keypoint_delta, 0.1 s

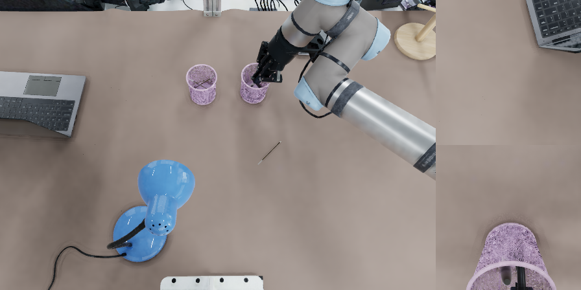R 119 697 462, -37 93 -6, 16 0 -99, 12. L -827 569 217, -9 100 0, 94 8 -32, 87. Camera 796, 1 94 34, 100 -1 0

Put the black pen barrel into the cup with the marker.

R499505498502500488498500512 L500500500504500499496500501
